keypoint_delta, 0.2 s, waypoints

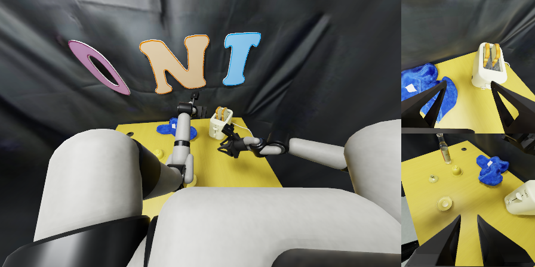R 103 447 343, -68 64 36, 47 -1 88, 32. L -6 432 620, 38 57 73, 92 -15 -37, 90. Base. Camera 688, 0 72 70, 100 0 0

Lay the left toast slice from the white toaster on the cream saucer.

R500500500498500496502500504 L500500500504500498496501502 B507497488
